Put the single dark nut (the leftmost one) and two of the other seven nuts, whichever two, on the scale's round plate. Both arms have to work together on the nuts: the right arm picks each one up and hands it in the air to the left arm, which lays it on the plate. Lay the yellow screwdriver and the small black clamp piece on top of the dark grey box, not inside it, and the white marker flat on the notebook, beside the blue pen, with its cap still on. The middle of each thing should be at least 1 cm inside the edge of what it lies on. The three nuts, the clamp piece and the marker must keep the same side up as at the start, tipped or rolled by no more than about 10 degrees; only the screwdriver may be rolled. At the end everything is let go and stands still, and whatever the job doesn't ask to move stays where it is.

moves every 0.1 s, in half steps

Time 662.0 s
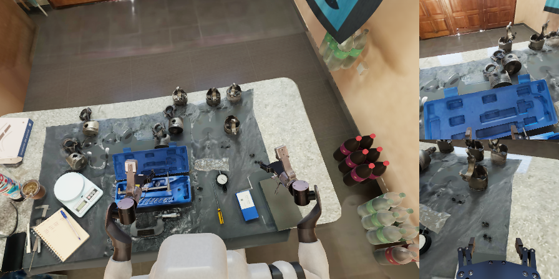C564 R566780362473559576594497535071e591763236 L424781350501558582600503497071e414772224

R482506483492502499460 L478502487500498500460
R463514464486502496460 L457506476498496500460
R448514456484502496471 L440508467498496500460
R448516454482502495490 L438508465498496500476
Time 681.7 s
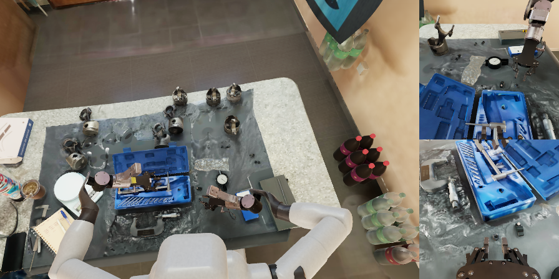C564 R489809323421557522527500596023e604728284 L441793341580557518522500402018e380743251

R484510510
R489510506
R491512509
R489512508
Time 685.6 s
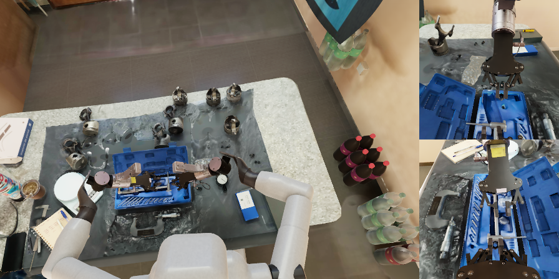C564 R455790338418557491489500599010e575727306 L441793341580557518522500402018e378738252

R478500515502492498491
R482502510500494498491
R482502510500492500491e471508506
R480500509500492500491e471508506 Le493484505
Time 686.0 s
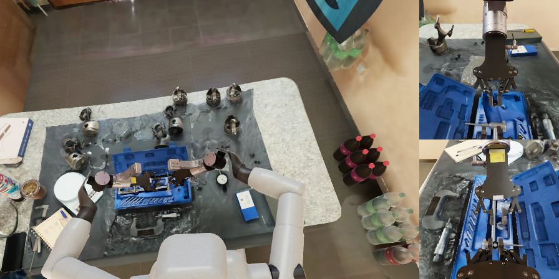C564 R451790340420558487484500599010e568727308 L441793341580557518522500402018e377738252

R483498508500494500491 Le493484505
R485498506
R487498508500496500491
R487498508500494500491
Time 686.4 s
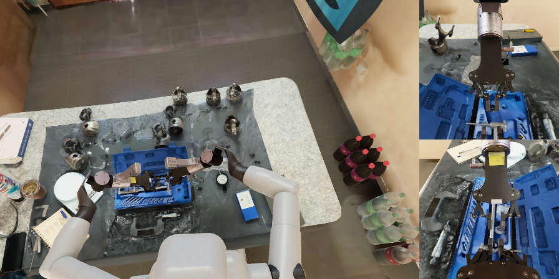C564 R448790342420558484480501598010e564728309 L441793341580557518522500402018e377736253

R487498508
R493500505
hold
hold
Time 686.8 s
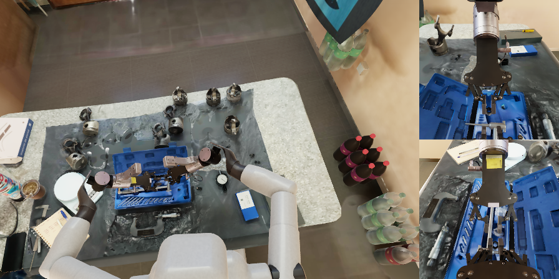C564 R447789342420558483479500598010e562727310 L441793341580557518522500402018e377736253

hold
hold
L511500506
L523498507
L523498505
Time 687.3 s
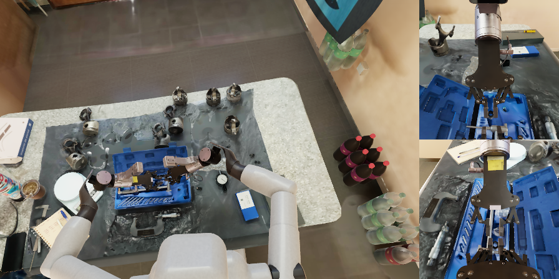C564 R447790342420558483479500598010e561727310 L443793342580557518522500402018e377737254

L522498503
L518500505
L520500505
L516500502
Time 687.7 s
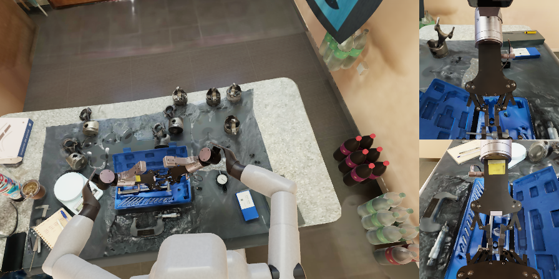C564 R447790342420558483479500598010e561727310 L446793343580557518522500402018e378737255

L516498502
L516500502e501494508
L516500502e499492508
L508500499
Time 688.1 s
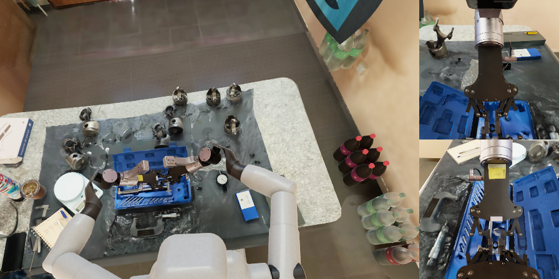C564 R447790342420558483479500598010e561727310 L448793344580557518522500402018e378737256

L504498499
L502498498500500500488
L502498498500500500488
L502498500500500500493
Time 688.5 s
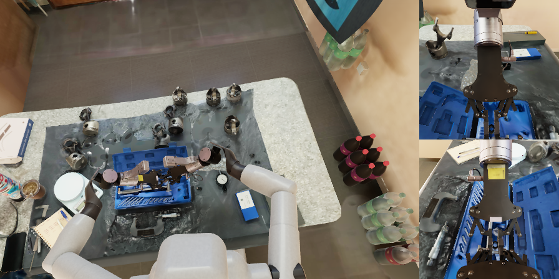C564 R447789343420558483479500598009e561727310 L448793344580558518522500402009e378736256

hold
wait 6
R500500498500498500514
R500500498500498500513
R498500500500498500510
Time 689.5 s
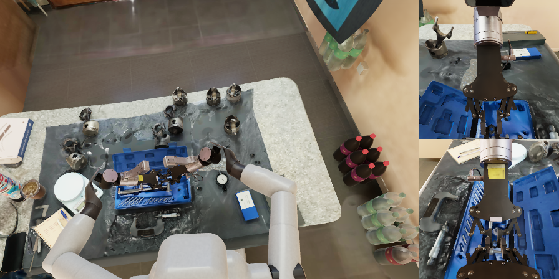C564 R447789343420558483479500598019e561727310 L448793343580558518522500402009e378736256

hold
hold
L502498500
hold
R526496504 L475498494
